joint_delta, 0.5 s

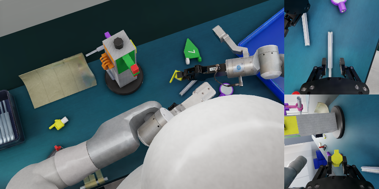R joints 31 71 -76 -97 125 30 26, 341 -154 79, 31 89 -34, -11 -32 -94, 21. L joints -39 19 80 -116 -77 67 38, 228 -118 58, 14 -48 -87, -96 -29 0, 29. Camera 86 84 1034, 25 -10 -96, -37 -93 0

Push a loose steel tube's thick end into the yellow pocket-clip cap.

R500500500500500500500479 L481482535553551463444501
